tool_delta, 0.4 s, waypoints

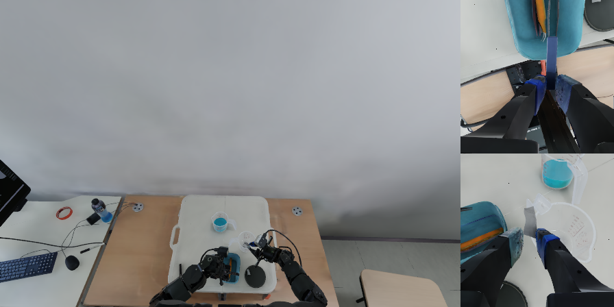R 130 1096 439, -73 48 49, 56 0 83, 11. L 10 1102 308, 26 96 7, 94 -24 -23, 9. Camera 1238, 2 72 70, 100 -3 0

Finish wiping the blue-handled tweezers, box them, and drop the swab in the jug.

R482544514493491503489 L512508533527496494491
